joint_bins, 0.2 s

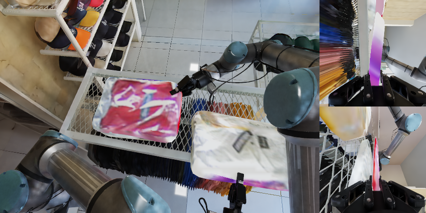R joints 107 -35 70 -52 -20 -73, 471 62 69, -59 80 -9, -3 10 99, 22. L joints -19 -27 67 -32 -12 -98, 170 -222 26, 99 -13 3, -3 0 100, 32. Camera 59 1 782, 43 14 -89, 16 -98 -8

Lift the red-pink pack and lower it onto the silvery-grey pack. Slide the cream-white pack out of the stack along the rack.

128 128 128 128 128 128 0 128 128 128 128 128 128 0
